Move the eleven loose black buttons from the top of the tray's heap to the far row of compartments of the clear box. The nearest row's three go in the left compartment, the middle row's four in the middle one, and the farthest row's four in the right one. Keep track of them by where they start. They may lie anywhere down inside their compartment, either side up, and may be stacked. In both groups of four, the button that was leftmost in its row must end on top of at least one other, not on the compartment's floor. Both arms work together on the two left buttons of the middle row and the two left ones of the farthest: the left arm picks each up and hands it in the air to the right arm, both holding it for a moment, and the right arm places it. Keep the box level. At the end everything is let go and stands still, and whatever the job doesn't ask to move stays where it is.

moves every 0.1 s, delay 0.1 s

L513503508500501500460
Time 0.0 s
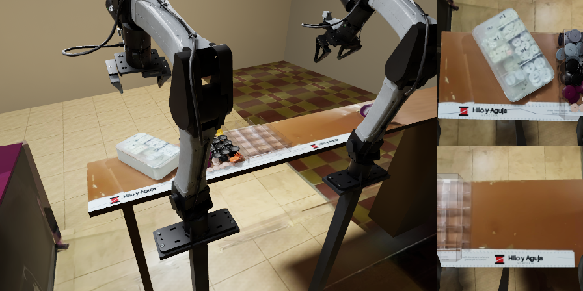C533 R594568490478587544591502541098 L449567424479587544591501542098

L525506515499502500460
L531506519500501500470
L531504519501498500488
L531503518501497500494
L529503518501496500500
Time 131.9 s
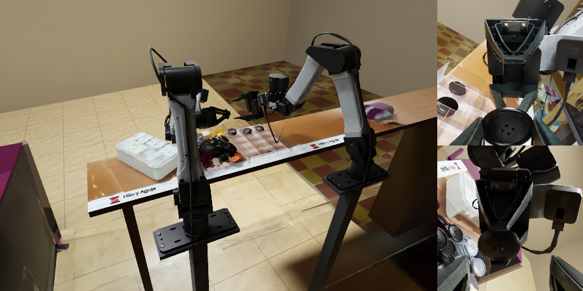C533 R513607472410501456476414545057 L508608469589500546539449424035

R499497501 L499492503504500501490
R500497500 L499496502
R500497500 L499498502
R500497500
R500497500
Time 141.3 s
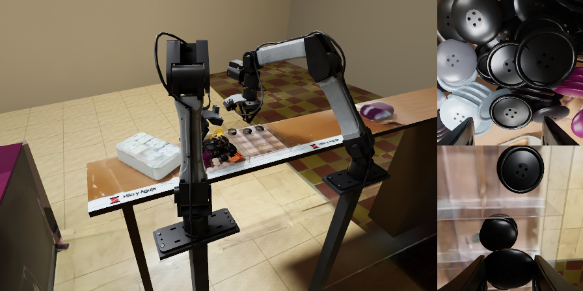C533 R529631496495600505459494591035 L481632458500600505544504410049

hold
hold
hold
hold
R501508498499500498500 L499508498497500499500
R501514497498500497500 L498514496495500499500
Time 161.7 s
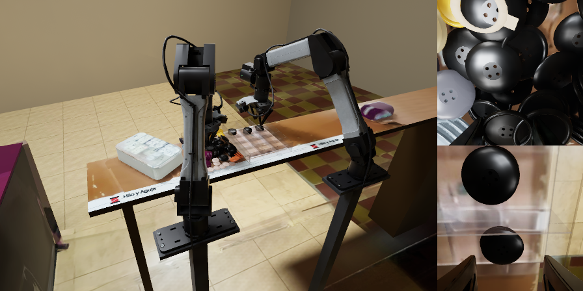C533 R542630503493600506459492591053 L489634463501600504579502438035

R497464498505492523505 L503455507521492484490
R499472495502490523500 L507461504519491481490
R495475489501489523500 L510462503518492479490
R490474485502488524500 L512460504518492477490
R487476481502487525500 L514458505518493476490
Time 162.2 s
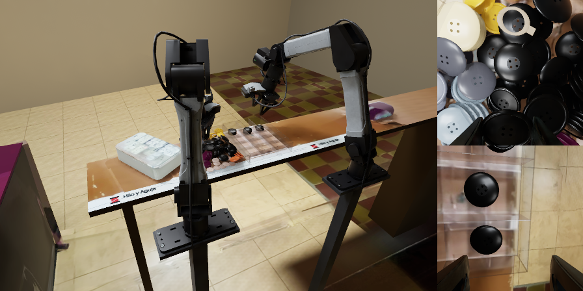C533 R539622502464593509456475586058 L487628464518595525585498448035

R486478479502487525500 L516458504518494476490
R487480478502487525500 L518458504518495475490
R487481477502486525500 L519458503517496475490
R487481477502486525500 L520458503517497474490
R488481477502486524500 L521458502517498474490
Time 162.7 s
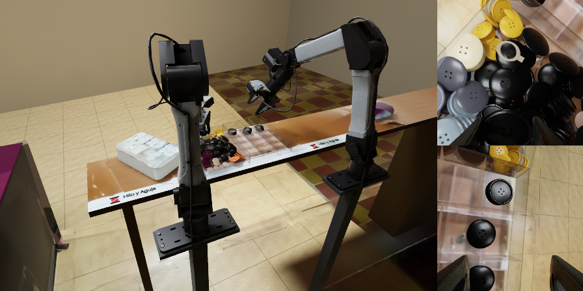C533 R533618495436577504454458578058 L489624466538581544587484454035

R488481476502486524500 L522458501516500474490
R488481476502486524500 L522458500515501474490
R489481475502485524500 L523458500515503474490
R490481475502485523500 L523457499515504474490
R491481475502484523500 L523457498515505474490
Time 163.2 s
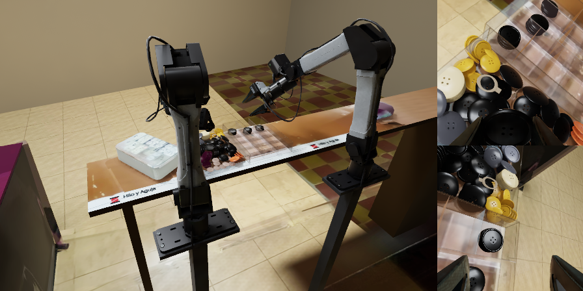C533 R526615488416555493456441568058 L493620467557559557581468451035

R491481475502484523500 L523458497514507473490
R491482474502484522500 L524459496513509474490
R491487473501484520500 L525462495511510474490
R490492472499483519500 L525470494508512474490
R489497473497483517500 L525477493504514475490
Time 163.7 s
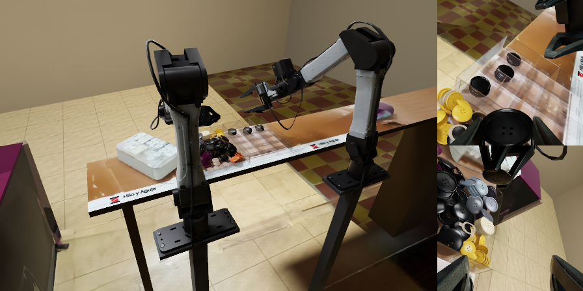C533 R520607483405527482468421552058 L499611470573527563568462437035

R493502476494487510500 L521483492499512481490
R494503477493488507500 L519484492497512484490
R493500481495489508500 L518482495500511487490
R492502482496489507500 L517484496501511489490
R495506484493491503500 L516488495498510491490
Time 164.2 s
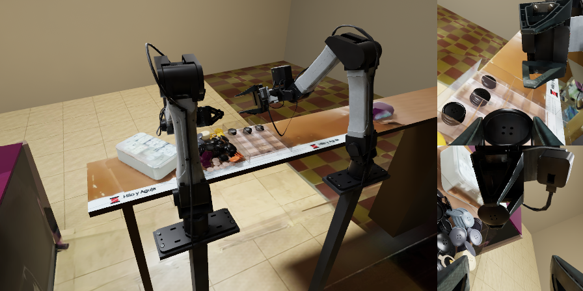C533 R516605477406510467475414544058 L502609471582509557554456429035

R495505487494493502500 L516488495498509492490
R495503489495493503500 L515485496501509493490
R493503489496493503500 L516486497500509494490
R493503490496493503500 L516489497499510494490
R493501492496494502500 L515487498500509495490
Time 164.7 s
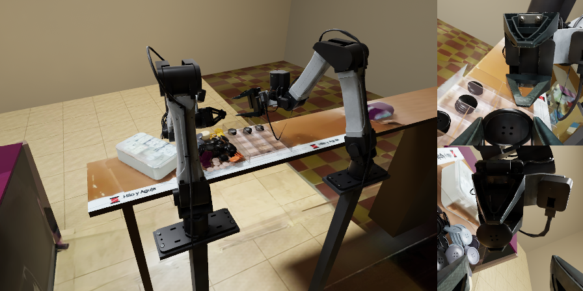C533 R514606474409503459478412541058 L505609470586502551546453424035

R495500495495496500500 L512486499500507496490
R496497498496498500500 L509483500500505498490
R496495499 L508482501501504499490
R496495500 L508482501503504500490
R496496500 L508481502504504500490
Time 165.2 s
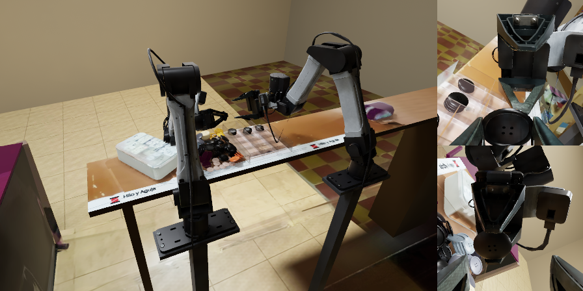C533 R513607472410501456477413544058 L506610470588501548542449425035

R496496501 L506481502505503500490
R497497501 L503484501504502500490
R498499501 L501487500503501501490
L501491500503500501490
L500494501503500501490
